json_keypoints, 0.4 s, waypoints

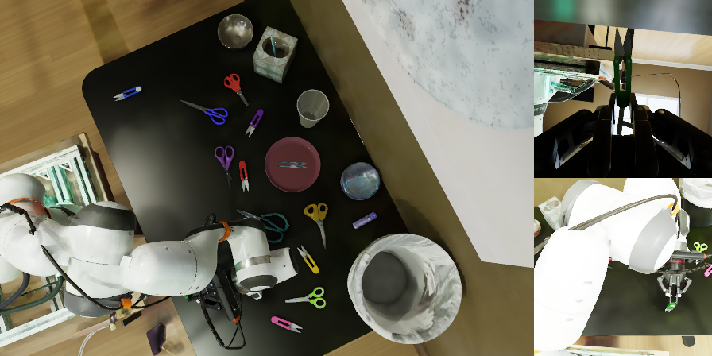R 272 -319 139, -92 3 -39, 2 -99 -12, 20. Camera 559 -240 1414, 4 12 -99, 93 -37 -1
{"arm": {"points": [382.4, -322.7, 186.0, 271.5, -299.1, 141.8, 272.1, -339.0, 137.2]}}

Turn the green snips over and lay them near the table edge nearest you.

{"arm": {"points": [387.7, -416.2, 123.2, 269.2, -406.3, 103.9, 269.3, -426.3, 103.7]}}
